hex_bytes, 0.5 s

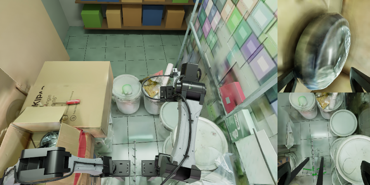R 172 597 367, -1 88 47, 100 0 1, 98. L -467 859 169, 0 62 79, -7 -79 61, 76. Camera 1041, 1 84 54, 100 -2 0

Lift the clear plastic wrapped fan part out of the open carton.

8008008008008008000007F98F37D17F37FE7F538C
